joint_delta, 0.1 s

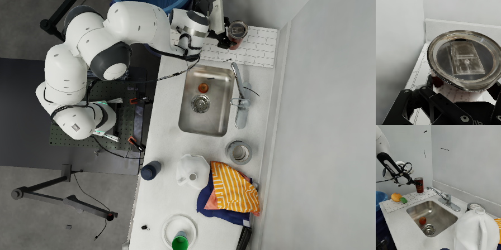R joints 46 37 -10 -100 -113 155 -43, 650 431 138, 86 9 -51, 11 -99 2, 82. Camera 468 -71 1131, -2 6 -100, 100 7 -1

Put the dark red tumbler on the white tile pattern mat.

R481563511587554527447460
